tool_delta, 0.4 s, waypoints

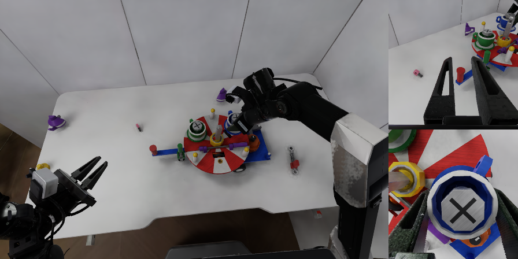R 133 552 354, -38 87 31, 62 0 78, 56. L -234 463 171, 57 2 82, 82 -3 -57, 18. Camera 688, 0 86 51, 100 0 0

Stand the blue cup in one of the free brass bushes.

R502499498500501500485 L496492497501502503499
